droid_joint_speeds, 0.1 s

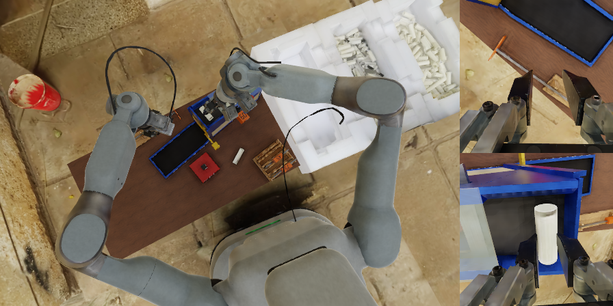R joints 42 66 -89 79 -18 46 -23, 534 36 417, 1 47 -88, -28 85 44, 19. L joints -50 -56 102 -78 -24 -8 67, 546 217 402, -1 -4 -100, -76 65 -2, 28. Camera 275 58 1493, 8 -4 -100, -38 -92 0

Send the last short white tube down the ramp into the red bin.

[0.02, 0.00, -0.02, 0.01, 0.01, 0.00, 0.04, 1.00, 0.08, 0.26, 0.11, 0.10, -0.03, 0.16, -0.07, 0.72]
